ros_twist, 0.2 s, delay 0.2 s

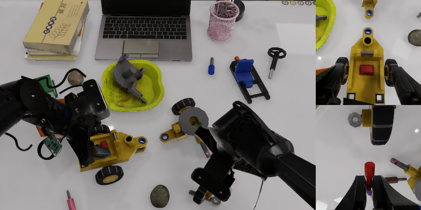R 296 -197 83, 19 -16 -97, 63 78 -1, 7. L 338 85 119, 16 -45 -88, -95 -33 0, 63. Camera 6 -37 726, 56 -1 -83, -1 -100 0

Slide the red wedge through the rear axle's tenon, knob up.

right_twist: {linear: {x: -0.009, y: 0.028, z: 0.049}, angular: {x: 0.19, y: 0.00, z: -0.34}}
right_gripper: {position: 0.000}
left_twist: {linear: {x: 0.027, y: 0.048, z: 0.011}, angular: {x: 0.10, y: -0.17, z: 0.24}}
left_gripper: {position: 0.041}
